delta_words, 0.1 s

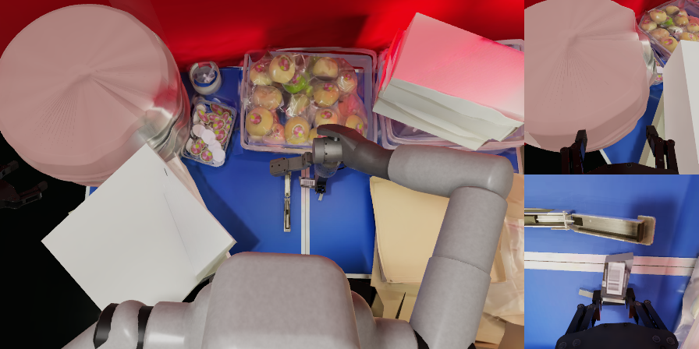R 158 1136 215, 1 99 -11, -3 11 99, 29. L -487 823 170, 45 59 67, 84 -3 -54, 72. Camera 1162, 0 98 21, 100 0 0

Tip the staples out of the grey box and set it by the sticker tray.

R up 34 near 10 tipaway 0 close 14
